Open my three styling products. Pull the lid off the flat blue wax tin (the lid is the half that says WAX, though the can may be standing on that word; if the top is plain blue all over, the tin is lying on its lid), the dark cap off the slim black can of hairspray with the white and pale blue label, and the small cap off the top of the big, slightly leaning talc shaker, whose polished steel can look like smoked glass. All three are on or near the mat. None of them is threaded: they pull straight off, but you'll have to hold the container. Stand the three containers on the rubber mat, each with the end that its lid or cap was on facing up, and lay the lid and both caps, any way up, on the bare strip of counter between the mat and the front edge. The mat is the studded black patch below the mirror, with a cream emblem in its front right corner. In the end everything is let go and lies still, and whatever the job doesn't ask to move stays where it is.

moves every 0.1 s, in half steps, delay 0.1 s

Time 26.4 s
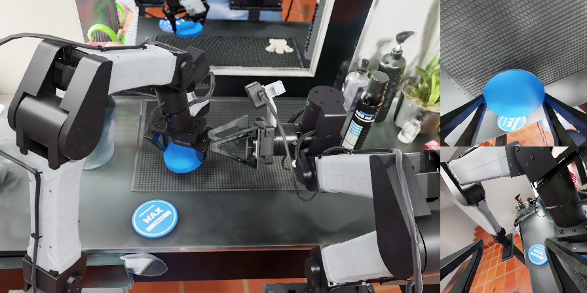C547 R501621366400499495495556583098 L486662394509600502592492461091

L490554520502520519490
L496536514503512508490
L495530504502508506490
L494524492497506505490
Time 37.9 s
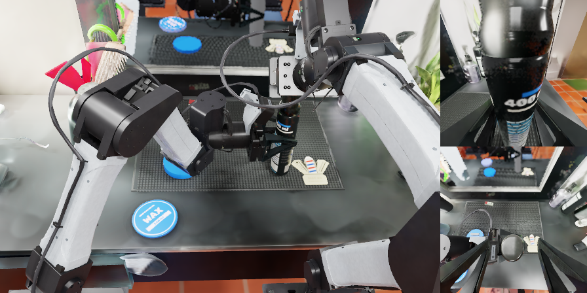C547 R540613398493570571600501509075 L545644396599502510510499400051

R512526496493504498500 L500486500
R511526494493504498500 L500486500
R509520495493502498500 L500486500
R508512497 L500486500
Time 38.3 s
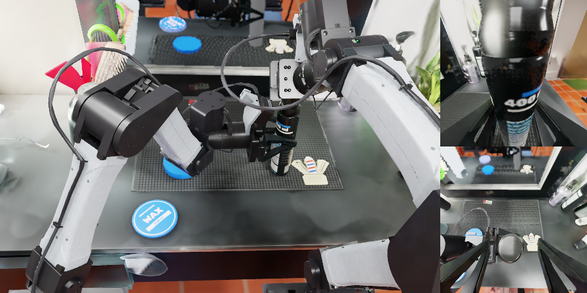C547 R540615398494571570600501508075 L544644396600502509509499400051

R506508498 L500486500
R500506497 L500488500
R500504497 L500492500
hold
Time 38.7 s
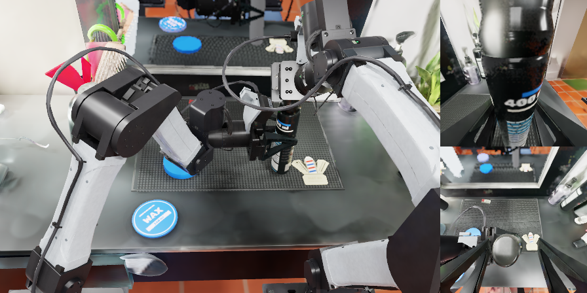C547 R541616398495572569600500507075 L544643396600502509509500400051

hold
hold
hold
hold
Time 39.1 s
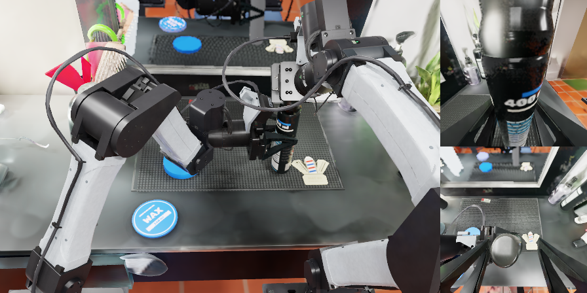C547 R541616397495573569600500507075 L544642396600501509509500400051

hold
R489508496
R489508496
R492506496
R494498499
R496496501
R498496501
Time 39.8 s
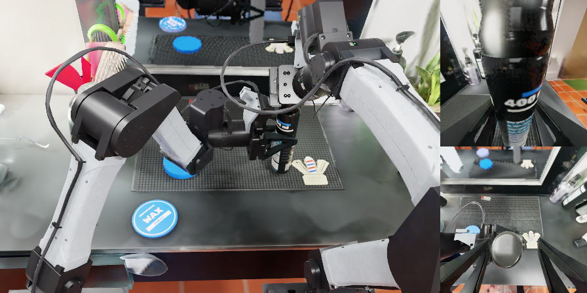C547 R541618397495574567600500508075 L544642396600501509509500400051

R498496501
R498496501
R498494501
R500494500
R500494500
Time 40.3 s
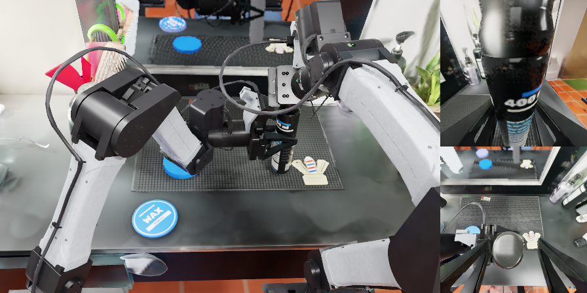C547 R540618397495573568600500507075 L544642396600501509509500400051

R500496500
hold
hold
hold
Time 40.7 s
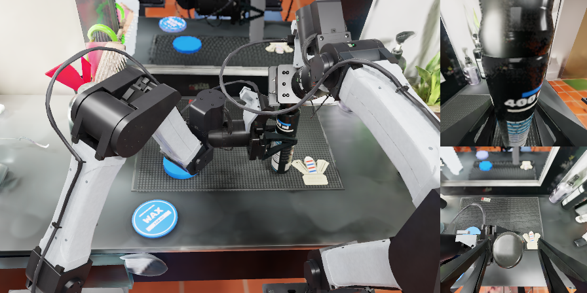C547 R540617397495573568600500507075 L544642396600501509509500400051

hold
hold
R500500500500500500460
R500500500500500500460
R500500500500500500460
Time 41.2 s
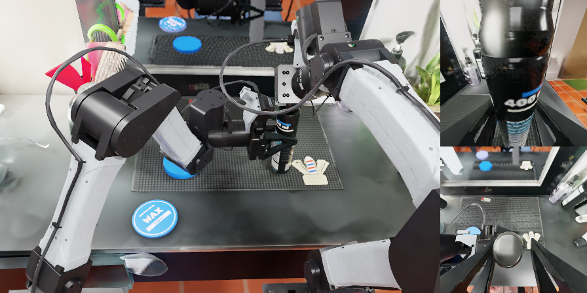C547 R540617397495573568600500507054 L544642396600501509509500400051

R504500499500502500462
R504500499500502500464
R503500500500502500464
R503500500500502500464
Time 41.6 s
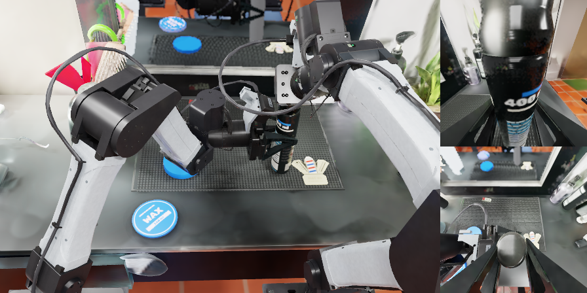C547 R540617397495573569600500508037 L544642396600501509509500400051

R502496499
R502490499
R502478499
R503466500
R501450502
R501436504 L498504507
R499426508 L497510510
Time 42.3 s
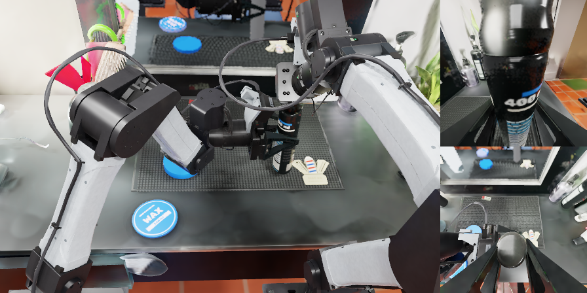C547 R540615396495575566600499508037 L545641395600500507507500400051

R500414510508502504490 L497516510
R499404511512502506490 L496522511
R500394513518502506490 L496526511497496505490
R498394514521502507490 L497532510495496507490
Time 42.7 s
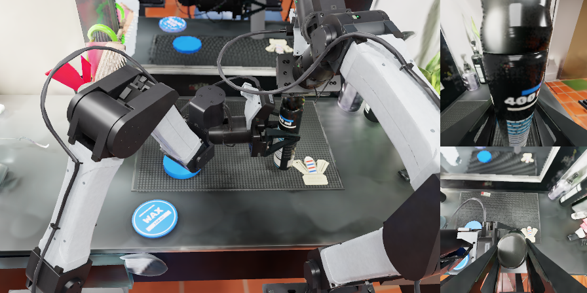C547 R540612395497579561600497509037 L545637394600498507507502400051

R500398513522502508490 L497542510495496507490
R500410513523504510490 L496552508495496509490
R498418514523504510490 L496560508491496512490
R498420514523504510490 L497564505491496512490
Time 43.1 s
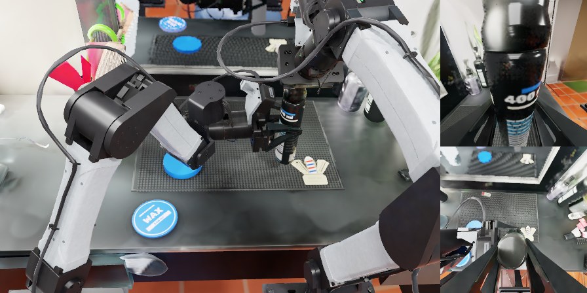C547 R540608395497580560600497509037 L545634395600495507508504400051

R500420513525504509490 L497564505491498512490
R500420513526504510490 L497564505491498512490
R499422511526504510490 L497564505491498512490
R499426511523504510490 L495566504490498513490
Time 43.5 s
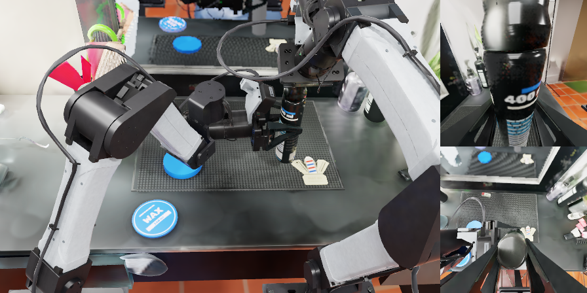C547 R540608395497580561600496509036 L545633396600495508509505400051

R499432508522502508490 L496572501490500513490
R499442508519502508490 L496580498487500516490
R502494499 L502562486491506512490
R498562501478498495490 L506518482497508502490
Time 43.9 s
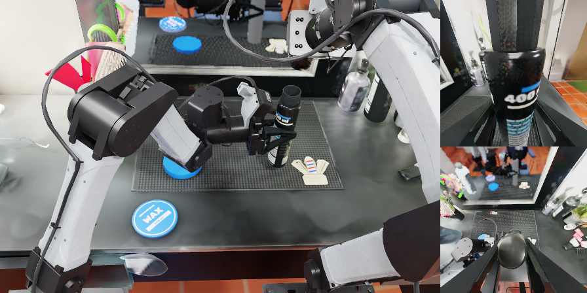C547 R540590396494565576600503506036 L543642398599501513513500401051

R496574508475496491490 L507486487503508498490
R497560502479496493490 L507484489502506496490
R498532497488496494490 L506484495
R498512497496496498490 L504486499
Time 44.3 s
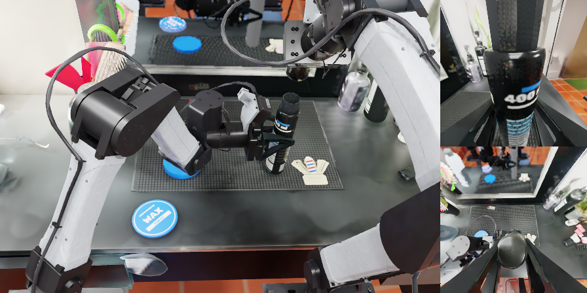C547 R540597397495572570600501506036 L543644397599503511511500401051

R498506497 L504488499
R499504498 L503488500
R499498498 L504490502
R499496498 L504490502
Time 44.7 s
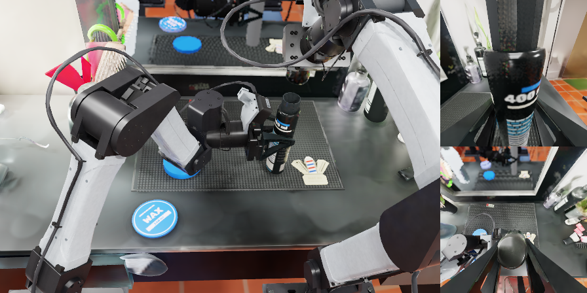C547 R540599397496573568600500506036 L543643397599502510510500401051

R499496498 L504490502
R499496498 L503490500
L503492500
L503494500
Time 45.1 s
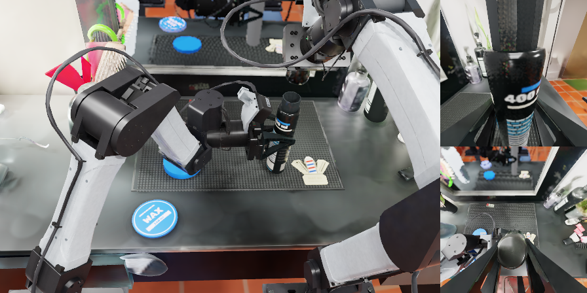C547 R540599397495573568600500507036 L543643397599502510510499401051

L503494500
L501496502
hold
hold
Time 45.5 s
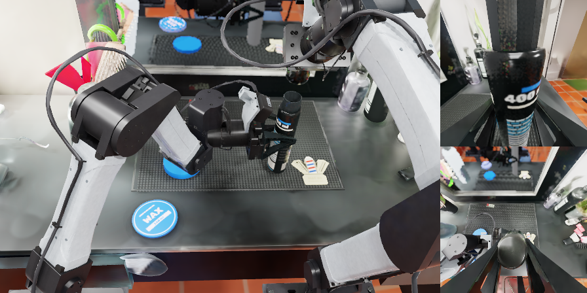C547 R540598397495573569600500507036 L544643397600501510510500400051

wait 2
R497504490 L498506501
R493508478 L498514501
R488526449497500500490 L500522500
R483540427496500501490 L498536501
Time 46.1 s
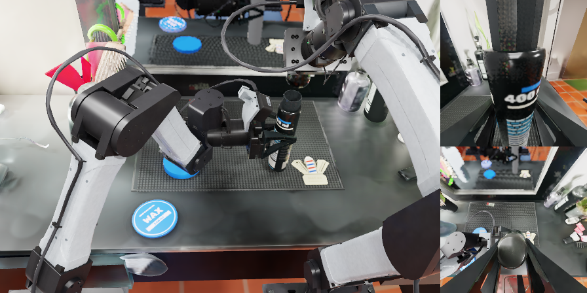C547 R540600394494573568600500508036 L544641397600500510510502401051

R493568407493508501490 L498540501
R502588396493516501490 L498542501494500505490
R511610405493524501490 L500534500494500505490
R520620418496530498490 L498530501495500504490
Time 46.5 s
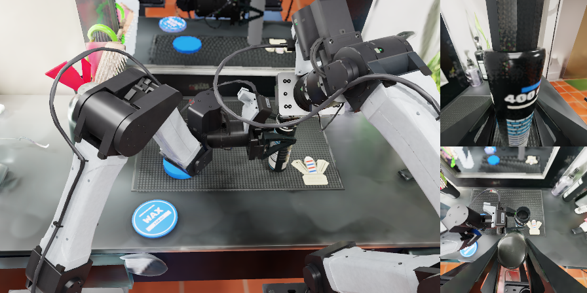C547 R536612377492575565599502511036 L544642397600499510510502401051

R524632443500534497490 L498528501495500504540
R526636462506538498490 L498530501495500504540
R526638482510540497490 L500530500494500505540
R528638493515542496490 L498536497491500507511
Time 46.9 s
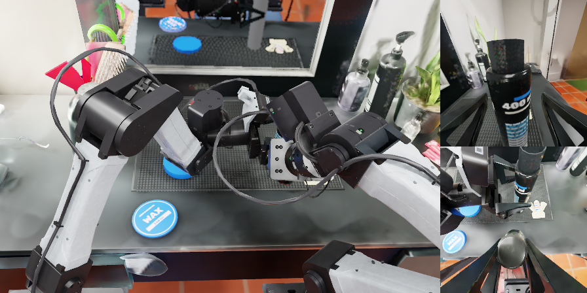C547 R537633366497578563600501503036 L544641397599497510510504401088

R525622503515538496490 L498532497492500506505
R527612505512532496490 L498524497494500505500
R521582507510524497490 L485518497495500504500
R520566502505516493490 L473514495
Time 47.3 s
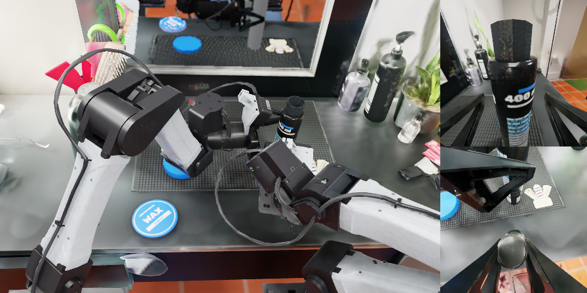C547 R538656365505574567599503489036 L544644397600499510510502401098

R515542503505510493490 L453512491
R512528503505508493490 L434506491
R512514503505506493490 L401488491501498502500
R510504503505504493490 L379468486
